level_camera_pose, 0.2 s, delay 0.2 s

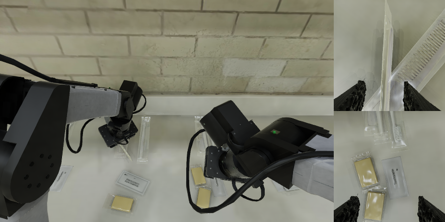R 155 431 252, 7 90 44, 99 0 -16, 60. L -153 518 403, -25 92 30, 79 2 61, 39. Camera 548, 2 69 73, 100 -3 0
R539608313507590544599500484060 L462630351475592530579502561039

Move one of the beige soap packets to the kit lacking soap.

R532611305512589545596501472060 L462630351474592530579502561040
